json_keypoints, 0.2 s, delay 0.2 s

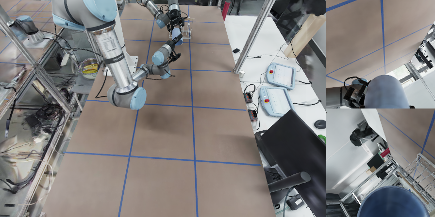R 460 7 291, 41 91 -8, -62 21 -76, 88. L 453 50 307, 14 -91 -39, 89 -6 46, 62. Camera 416 -1134 1018, -3 57 -82, 100 6 0
{"right": {"points": [411.2, -102.2, 299.9, 493.0, -4.2, 331.7, 426.8, 18.5, 249.9]}, "left": {"points": [436.3, 159.6, 353.0, 489.3, 47.8, 325.2, 416.5, 52.7, 287.8]}}

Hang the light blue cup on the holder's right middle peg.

{"right": {"points": [411.2, -101.9, 300.2, 493.0, -3.9, 331.8, 426.6, 18.7, 250.1]}, "left": {"points": [448.1, 186.6, 350.8, 483.2, 76.0, 313.7, 446.1, 78.5, 294.8]}}
